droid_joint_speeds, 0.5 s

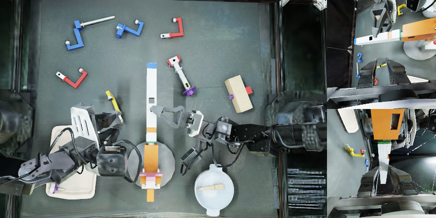R joints 7 9 51 27 -63 -104, 29 -7 172, 27 96 -1, -1 2 100, 24. L joints -18 -10 29 46 51 -38, 5 81 188, 41 -55 -73, -89 -6 -46, 25. Camera -3 -2 699, 7 -5 -100, 0 -100 5

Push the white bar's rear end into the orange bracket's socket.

[0.04, 0.01, -0.01, 0.05, -0.01, -0.02, 1.00, 0.00, 0.00, 0.01, 0.00, -0.01, 0.00, 0.62]
